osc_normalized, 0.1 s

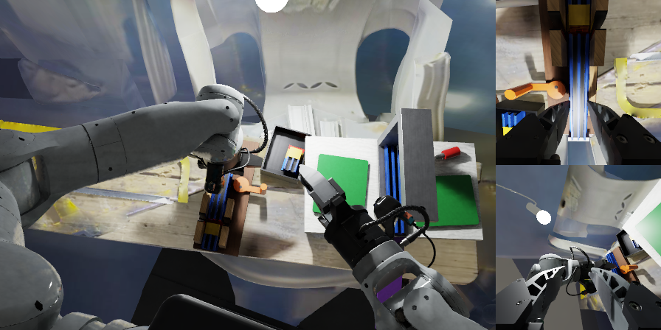R 306 9 248, 57 77 -30, -10 -29 -95, 46. L 333 165 38, 0 0 -100, -17 98 0, 26. Camera 88 22 992, 27 10 -96, 35 -94 0

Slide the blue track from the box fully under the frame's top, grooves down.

[0.000, 0.000, 0.000, 0.000, 0.000, 0.000, -0.17, -0.010, 0.004, 0.077, 0.010, 0.004, 0.000, 1.00]
